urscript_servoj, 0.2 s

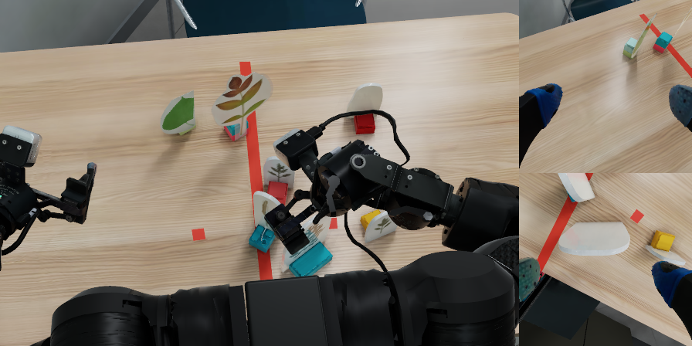R joints 41 41 -64 116 50 -32 -82, 238 -85 179, 19 11 -98, 51 -86 0, 92. L joints 11 -60 2 88 -51 -26 12, 342 260 219, 78 -41 -47, -46 -89 0, 92. Camera -154 39 1120, 44 -5 -90, -11 -99 0
servoj([0.7119, 0.7229, -1.1086, 2.0189, 0.8729, -0.5613, -1.4383]) # right
rq_move(1) # right
servoj([0.1859, -1.0495, 0.0376, 1.5413, -0.8978, -0.4622, 0.2032]) # left
rq_move(0) # left

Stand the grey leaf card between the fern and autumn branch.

servoj([0.7402, 0.7236, -1.1515, 2.0313, 0.8941, -0.5740, -1.4295]) # right
rq_move(0) # right
